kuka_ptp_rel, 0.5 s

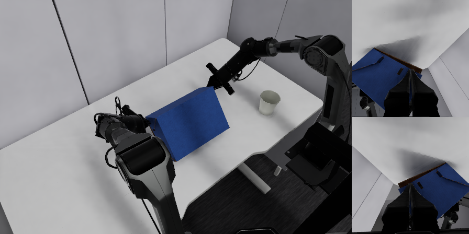R joints 3 111 -72 55 54 51, 404 -141 120, 24 66 -71, -95 0 -32, 0. L joints -5 112 -73 -57 52 -50, 411 127 119, 21 -68 -71, 95 -4 32, 0. Camera -128 424 879, 51 -40 -76, -62 -79 0

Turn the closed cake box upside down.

R: PTP_REL {A1 0.52, A2 6.54, A3 2.53, A4 13.10, A5 -7.34, A6 -21.38}
L: PTP_REL {A1 -0.18, A2 6.68, A3 1.85, A4 -13.43, A5 -6.77, A6 21.36}
